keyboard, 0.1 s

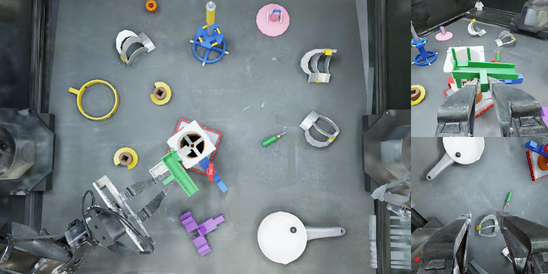R 297 476 -76, -41 89 -18, -78 -24 58, 30. L -76 555 -55, 78 25 58, 60 -1 -80, 8. Camera 721, 0 100 6, 100 0 0

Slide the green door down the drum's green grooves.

L> f3 x8
